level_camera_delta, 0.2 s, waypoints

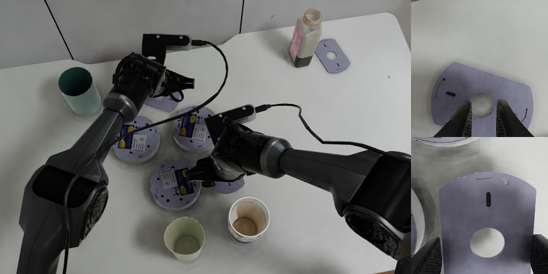R 41 882 302, -2 99 15, 96 -2 27, 61. L -104 881 503, 1 90 43, 100 2 -6, 16. Camera 941, 0 92 39, 100 0 0

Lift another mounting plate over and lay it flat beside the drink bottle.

R528501520499517498488 L488498483496515503513
